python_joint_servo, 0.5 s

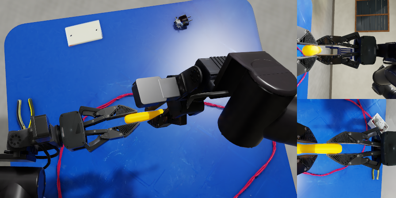R joints -35 -39 61 -125 9 62 62, 321 -15 257, -4 43 -90, 100 9 0, 23. L joints 3 19 -12 -78 14 -23 -76, 317 32 263, 8 -99 -7, -100 -8 0, 22. Camera 174 17 1028, 23 -3 -97, -15 -99 0
right.servo_j([-0.612, -0.674, 1.071, -2.190, 0.151, 1.076, 1.090])
right.gripper.move(0.023)
left.servo_j([0.058, 0.334, -0.211, -1.363, 0.251, -0.403, -1.323])
left.gripper.move(0.022)

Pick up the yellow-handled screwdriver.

right.servo_j([-0.612, -0.673, 1.071, -2.189, 0.151, 1.075, 1.089])
right.gripper.move(0.046)
left.servo_j([0.059, 0.331, -0.213, -1.363, 0.252, -0.404, -1.325])
left.gripper.move(0.000)
